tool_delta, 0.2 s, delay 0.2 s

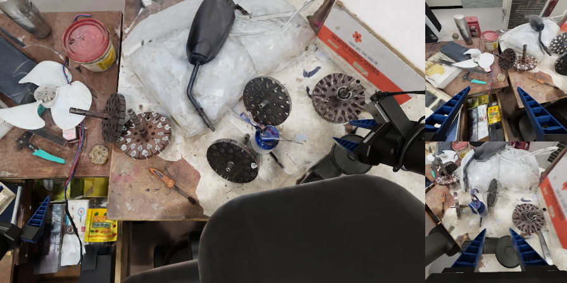R 295 666 155, -44 81 38, 73 8 68, 52. L -399 660 14, 17 61 78, 98 -2 -20, 101. Camera 863, 0 98 20, 100 0 0

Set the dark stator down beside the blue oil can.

R548399558525467486499
